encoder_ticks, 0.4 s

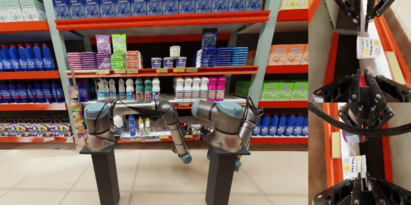R joints 36 12 117 -293 -33 81, 487 -411 -282, 99 7 -15, 16 -6 99, 16. L joints 17 2 68 -237 -45 -100, 535 -280 -279, 88 -44 -17, -15 6 -99, 15. Camera -559 14 277, 97 4 -25, 4 -100 -2
2462,2180,3382,-1281,1671,2966,16,2247,2075,2825,-650,1537,907,15

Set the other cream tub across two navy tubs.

2448,2191,3356,-1246,1683,2953,15,2251,2100,2780,-616,1530,898,15
